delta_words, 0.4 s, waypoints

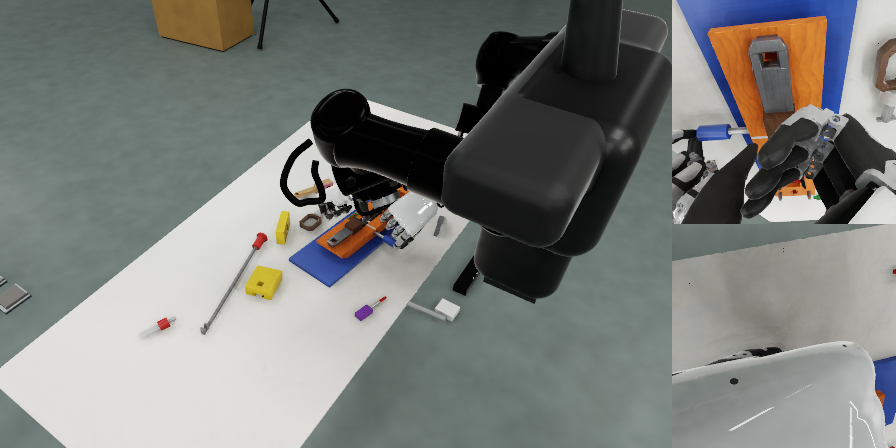R 139 824 877, -22 95 -22, -67 -31 -68, 0, tips -36 136 215, -32 151 203, -40 120 158, -60 125 150, -80 130 142. L 42 774 933, 36 87 33, -67 0 74, 46, tips 36 112 225, 30 175 207, 41 123 159, 61 128 151, 82 134 144. Camera 841, 0 65 76, 100 0 0

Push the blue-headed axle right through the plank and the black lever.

R right 0 tipaway 0t500500500 L left 4 down 22 near 5 tipaway 0 close 4t500500500i500500500
